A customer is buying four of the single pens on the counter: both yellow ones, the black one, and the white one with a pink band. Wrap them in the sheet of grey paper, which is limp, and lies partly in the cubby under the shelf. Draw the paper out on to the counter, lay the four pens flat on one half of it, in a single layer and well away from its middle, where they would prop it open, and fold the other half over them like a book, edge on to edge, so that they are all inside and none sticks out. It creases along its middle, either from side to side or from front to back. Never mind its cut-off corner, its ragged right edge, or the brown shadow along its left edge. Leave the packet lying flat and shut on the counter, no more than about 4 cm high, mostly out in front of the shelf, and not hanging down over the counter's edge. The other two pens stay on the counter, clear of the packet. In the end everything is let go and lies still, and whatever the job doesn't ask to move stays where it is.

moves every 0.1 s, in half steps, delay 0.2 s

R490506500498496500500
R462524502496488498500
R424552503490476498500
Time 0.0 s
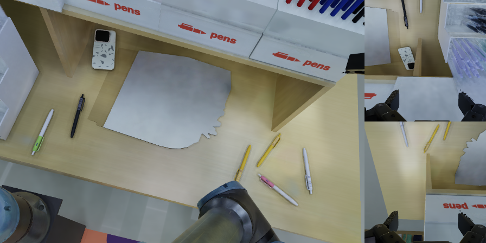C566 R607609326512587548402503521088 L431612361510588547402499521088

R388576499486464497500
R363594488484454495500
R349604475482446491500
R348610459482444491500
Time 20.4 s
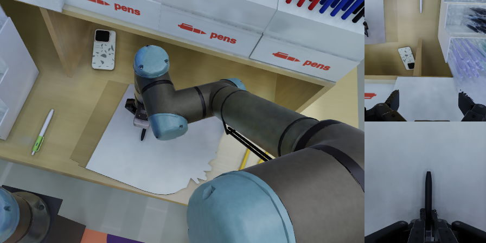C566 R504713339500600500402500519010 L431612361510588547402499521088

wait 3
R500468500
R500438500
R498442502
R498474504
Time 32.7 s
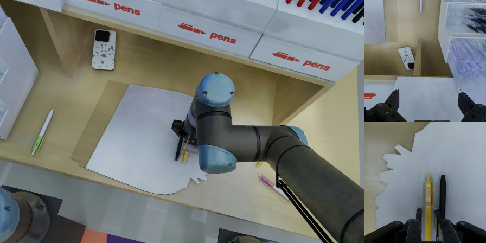C566 R536706320500600500403500523034 L431612361510588547402499521088

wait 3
R510498504500502500500
R539494514502508500500
R581486528504516500500
R622478535506524500500
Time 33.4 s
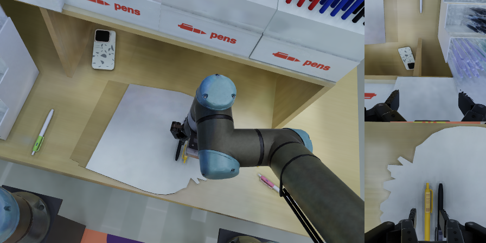C566 R538703319500600500403500524038 L431612361510588547402499521088

R652474531506530498500
R671472520506534498500
R682472504506536496500
R682472488508536496500
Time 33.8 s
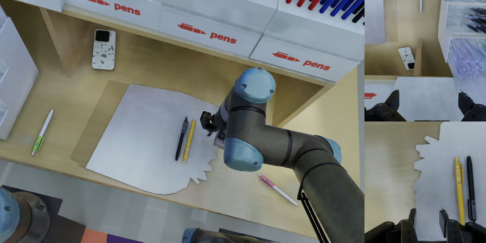C566 R559700325501600503408499538038 L431612361510588547402499521088

R665476473506532496500
R641478466506528496500
R607484465502522496500
R567490475502514498500
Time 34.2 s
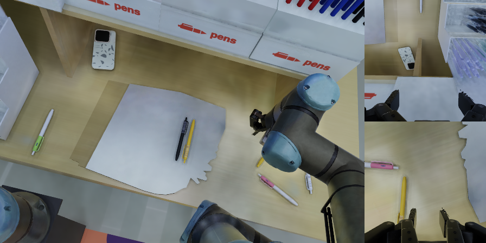C566 R594694322505600507419500559038 L431612361510588547402499521088

R529496487500506500500
R508498496
hold
hold
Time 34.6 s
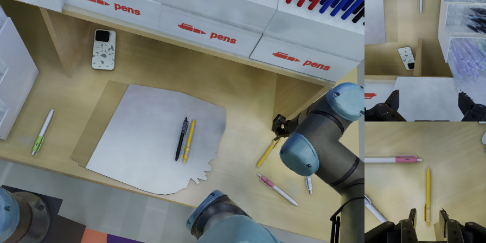C566 R602693319506600508423500564038 L431612361510588547402499521088

hold
R500512500
R500524500
R500534500
R498536500
R498534500
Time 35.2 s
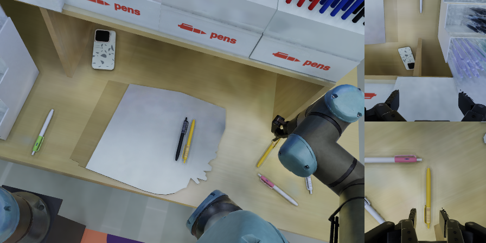C566 R602696319506600508423500564038 L431612361510588547402499521088

R498534500
R500522500
R498524500
R498526500500498500500
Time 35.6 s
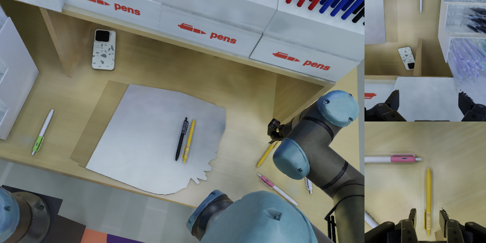C566 R602702319506600508423500564038 L431612361510588547402499521088

R498534498
R500534500
R500534500
R498534500
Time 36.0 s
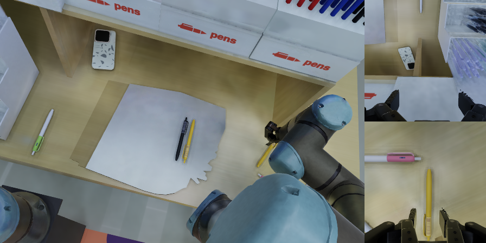C566 R602707319506599508423500563038 L431612361510588547402499521088

R498522498
R498518500
R500518500
R500518500
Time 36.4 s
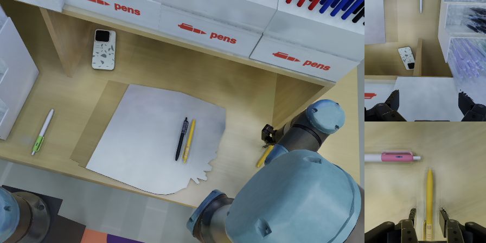C566 R602711319506600508423500563038 L431612361510588547402499521088

R500514498
R500506500500498500463
R498504500500498500463
R498500500500500500466
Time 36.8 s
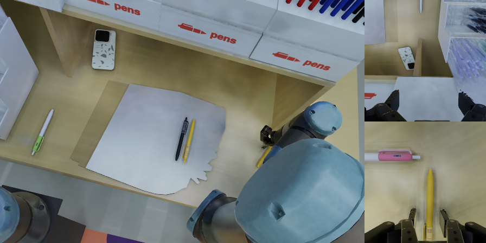C566 R602713319506599508423500563036 L431612361510588547402499521088

R500500500500500500482
R500500498500500500492
R500500498500500500492
R500500500500500500492
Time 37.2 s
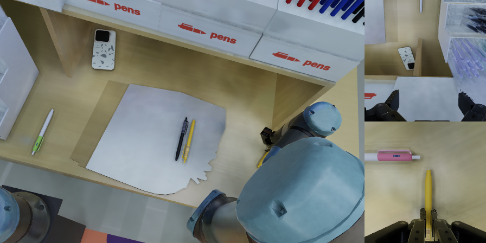C566 R602714319506599508422500563009 L431612361510588547402499521088

hold
hold
hold
hold
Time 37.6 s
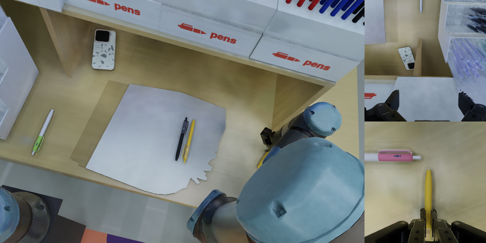C566 R602714319506599508422500563009 L431612361510588547402499521088

R500484500
R500468500
R495444476
R490434452
R485426435
R483428433
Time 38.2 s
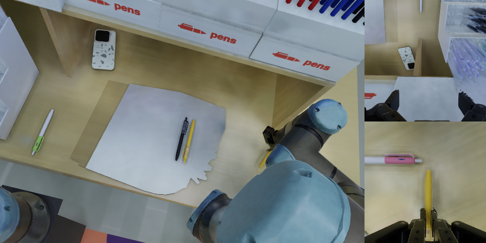C566 R601705315506600508422500563009 L431612361510588547402499521088

R490456456
R495482482
hold
hold
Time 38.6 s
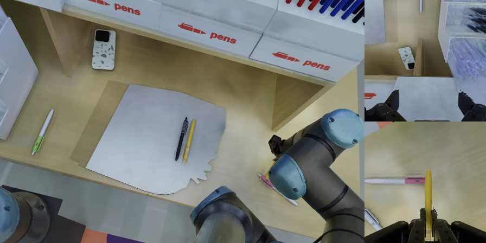C566 R599696307506599508422500563009 L431612361510588547402499521088

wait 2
R494500504
R479502515500494500492
R455506532500486500492
R430508545500478500492
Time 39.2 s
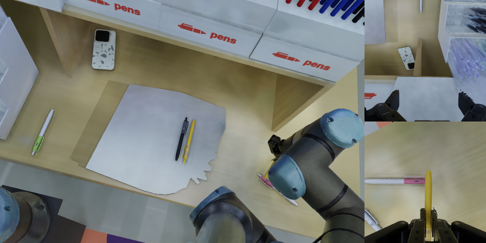C566 R597697307506600508422500562009 L431612361510588547402499521088

R404512554500474500492
R384516553500472500492
R368520550500470500492
R358520540500468500492
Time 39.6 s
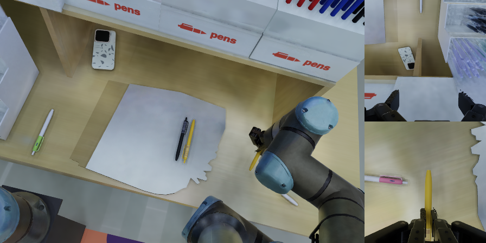C566 R584698315505600509414500551009 L431612361510588547402499521088

R355522528500468498492
R362522514500472498492
R378520503500476500492
R404516498500482500492
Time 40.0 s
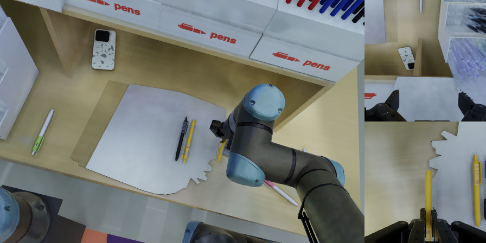C566 R556703322503599509405500531009 L431612361510588547402499521088

R440510499500488500492
R474504499
R494500502
hold
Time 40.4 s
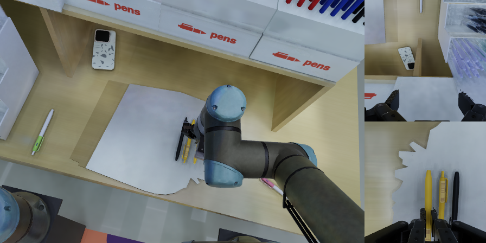C566 R543705321502600509403500523009 L431612361510588547402499521088

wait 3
R500510500
R500522500
R500532498
R500530498
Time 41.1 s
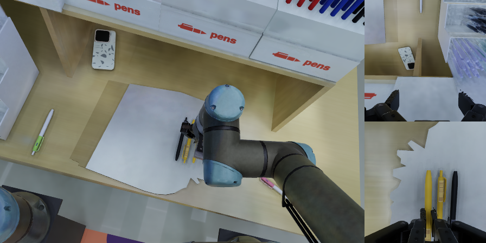C566 R542707322502599510403500523009 L431612361510588547402499521088

R500528498
R500518498
R500512496
R500508496
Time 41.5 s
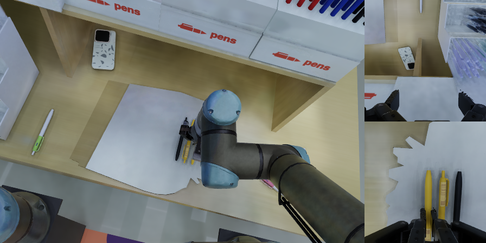C566 R542711322502599510403500523009 L431612361510588547402499521088

R500508496500500500514
R500506498500500500509
R500502498500500500509
hold
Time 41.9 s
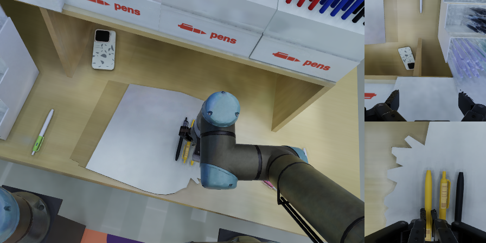C566 R542712322502599510403500523020 L431612361510588547402499521088

R500486498
R500470498
R500454500500500500519
R500452502500500500519
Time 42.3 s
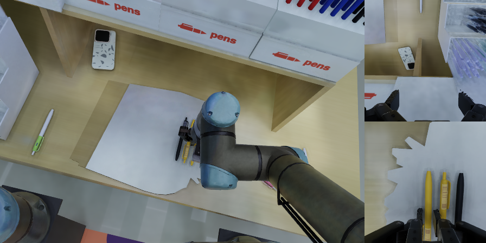C566 R542711322502600510403500523018 L431612361510588547402499521088

R500468502500500500517
R500486502
hold
hold
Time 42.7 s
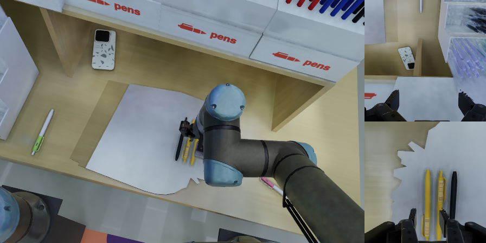C566 R542704322502600510403500523037 L431612361510588547402499521088

R508500500500504500500
R532498499500520500500
R568498497500542500500
R604498489500564500500
R629498478500580498500
R645498464500596498500
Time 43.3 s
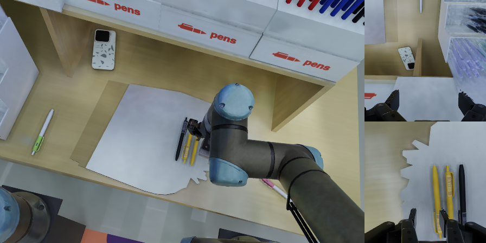C566 R553704321504600509410500544037 L431612361510588547402499521088

R652498447500606498500
R651500431500614498500
R642502418500616498500
R626506406500616498500
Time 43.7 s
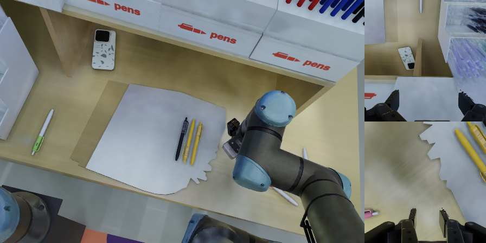C566 R576704315509599505447501585037 L431612361510588547402499521088

R610508401500612496500
R590510402500604496500
R570510411500592496500
R551508424500576496500
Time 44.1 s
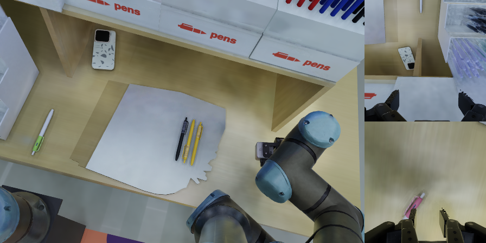C566 R601705296513599496525501597037 L431612361510588547402499521088

R533506440500558496500
R518506461500536498500
R505504482500516500500
R500502494
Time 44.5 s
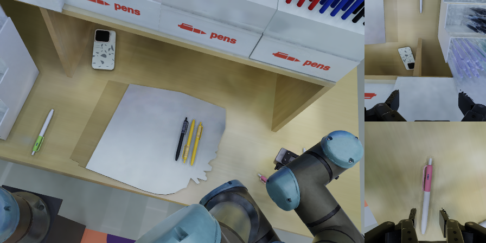C566 R608706285512599491561499579037 L431612361510588547402499521088

hold
hold
hold
R492510504504500506500
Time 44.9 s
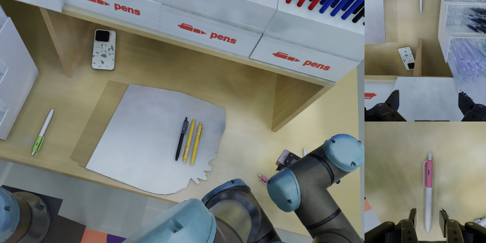C566 R608706284512599491562500578037 L431612361510588547402499521088

R486518511506500510500
R481526515511502514500
R483524515509502512500
R484522511509502512500
R486520509506500510500
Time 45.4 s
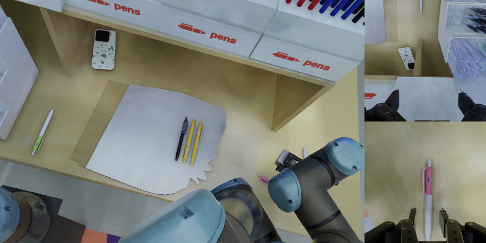C566 R606709286506600495563500578037 L431612361510588547402499521088

R488520507506500508500
R492516506504500504500
R496512504
R498508500
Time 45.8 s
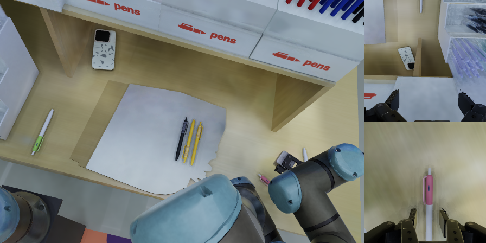C566 R604713288501600500563500578037 L431612361510588547402499521088

R498506500500500502463
R498504500500500502463
R498502500500500500466
R500500500500500500483
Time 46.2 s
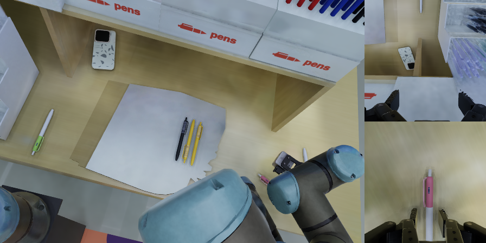C566 R604714288500600500563500578018 L431612361510588547402499521088

R500500500500500500492
R500500500500500500492
R500500500500500500491
hold
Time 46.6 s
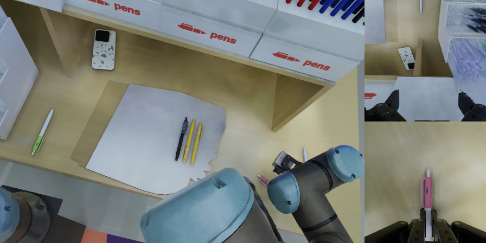C566 R604714288500600500563500578009 L431612361510588547402499521088

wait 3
R500470500
R500438500
R504442502
R502476502
hold
hold
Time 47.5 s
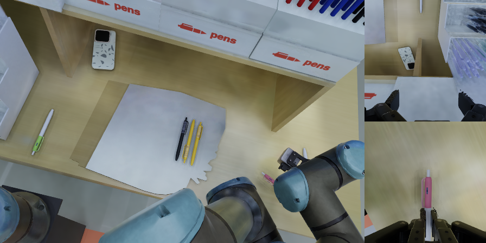C566 R604706288500600500563500578009 L431612361510588547402499521088

hold
hold
R498498504500494500491
R491496514500480500492
R479494531500458500492
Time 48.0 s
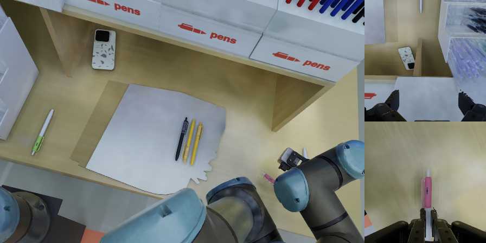C566 R604706288500600500563500578009 L431612361510588547402499521088

R466492550500436500491
R453490562500418500491
R437490573500404500491
R423490577500394500491
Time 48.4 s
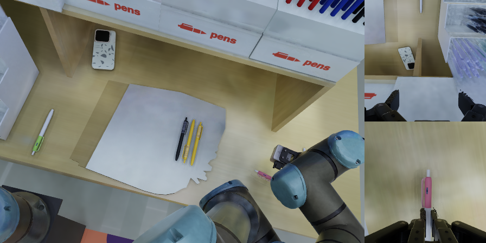C566 R598705296500600500531500595009 L431612361510588547402499521088

R407494580500386500491
R393496575502384500491
R381500569502384500491
R375502560500388500491
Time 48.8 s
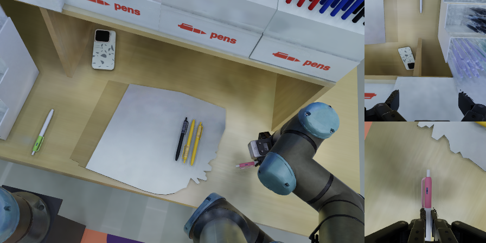C566 R582704310500600500463500593009 L431612361510588547402499521088

R374504548500394500491
R383506533500406500491
R397506523502422500491
R421506516500442500491
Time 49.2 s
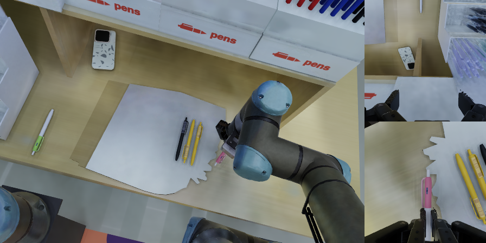C566 R559705318500600500413500548009 L431612361510588547402499521088

R448502508500464500491
R478500505500484500491
R494500502
hold
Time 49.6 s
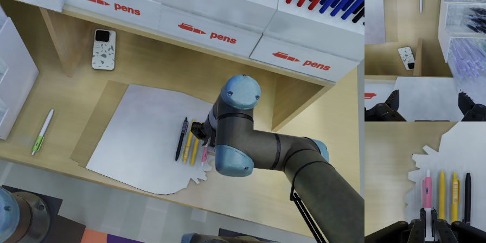C566 R548705320500600500403500523009 L431612361510588547402499521088

hold
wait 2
R500512500
R500522500
R500530498
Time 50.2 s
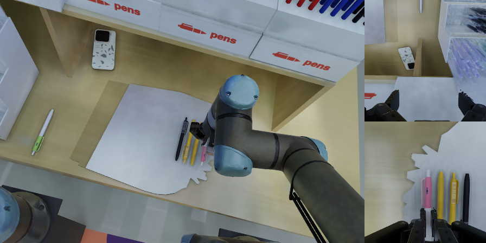C566 R548706320500600500403500523009 L431612361510588547402499521088

R500528498
R500526498
R500516500
R500512500
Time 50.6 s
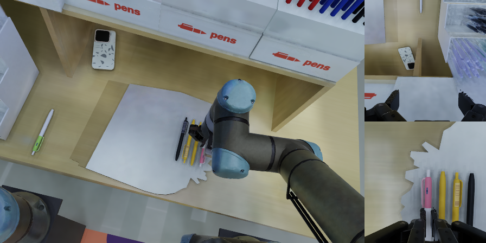C566 R548711320500600500403500523009 L431612361510588547402499521088

R500508500
R500508500500500500514
R500504500500500500509
R500502498500500500509
